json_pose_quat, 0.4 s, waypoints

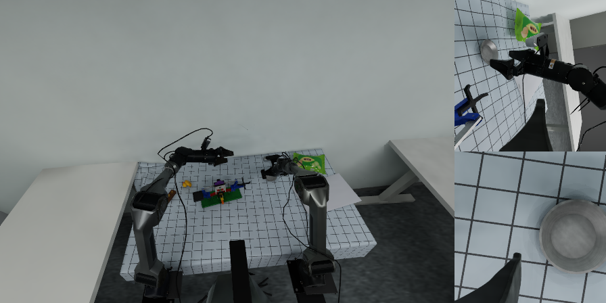R 492 -260 68, 35 6 -93, 13 -99 -1, 98. L 447 -2 311, 20 -92 -34, -21 -38 90, 68. Camera -113 7 984, 66 -1 -75, -5 -100 -3
{"right": {"position": [0.492, -0.260, 0.068], "rotation": [0.019, -0.981, -0.063, -0.181], "gripper": 0.098}, "left": {"position": [0.447, -0.002, 0.311], "rotation": [0.557, 0.818, -0.031, 0.143], "gripper": 0.068}}

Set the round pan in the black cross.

{"right": {"position": [0.501, -0.266, 0.065], "rotation": [0.010, -0.983, -0.065, -0.172], "gripper": 0.099}, "left": {"rotation": [0.556, 0.818, -0.030, 0.144]}}
